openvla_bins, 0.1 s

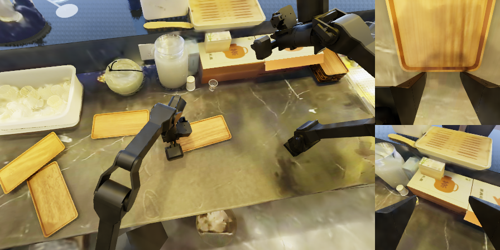R 267 -294 633, -38 -31 87, 86 -48 20, 86. L -70 73 756, 0 43 90, 28 87 -41, 56. Camera 732, 0 -42 -91

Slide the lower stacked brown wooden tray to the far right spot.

128 128 128 128 128 128 254 132 126 129 128 130 129 167
